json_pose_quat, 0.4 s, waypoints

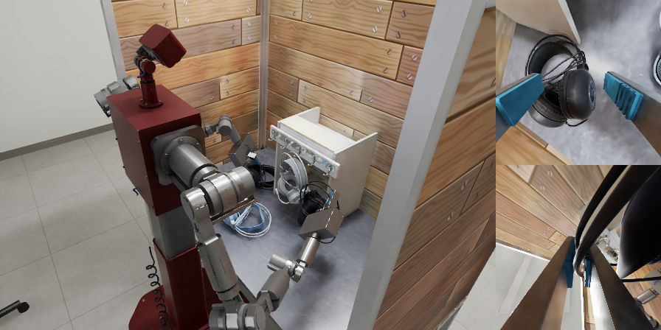R 453 -337 338, 87 39 29, -6 68 -73, 8. L 502 185 140, 39 -18 -90, -86 -43 -28, 73. Camera -288 -869 1057, 48 67 -56, 81 -58 0
{"right": {"position": [0.453, -0.337, 0.338], "rotation": [0.783, -0.359, 0.474, -0.182], "gripper": 0.008}, "left": {"position": [0.502, 0.185, 0.140], "rotation": [0.032, -0.818, 0.532, -0.216], "gripper": 0.073}}

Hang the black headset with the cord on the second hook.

{"right": {"position": [0.453, -0.338, 0.338], "rotation": [0.783, -0.360, 0.474, -0.182], "gripper": 0.000}, "left": {"position": [0.496, 0.220, 0.148], "rotation": [-0.077, -0.865, 0.487, -0.095], "gripper": 0.074}}
